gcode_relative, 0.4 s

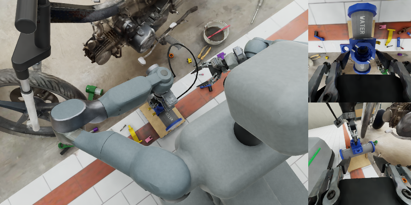R 281 -148 270, 18 89 -42, 97 -24 -8, 71. L 281 44 223, -4 -1 -100, -5 100 -1, 76. Camera 48 229 1376, 21 -13 -97, -53 -84 0

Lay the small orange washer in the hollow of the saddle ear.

T1 G91 G1 X67.4 Y-26.5 Z-72.7 A-10.7 B6.6 C-13.6 S60.2
T2 G91 G1 X10.3 Y4.5 Z29.9 A-5.5 B5.1 C8.5 S101.1
